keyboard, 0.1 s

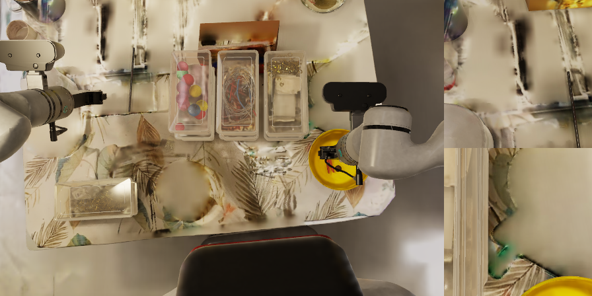R 161 838 119, 1 100 7, 100 0 -2, 23. L -338 763 239, 2 93 38, 100 0 -5, 19. Camera 866, -9 98 16, 100 9 0

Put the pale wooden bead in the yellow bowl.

R> r2
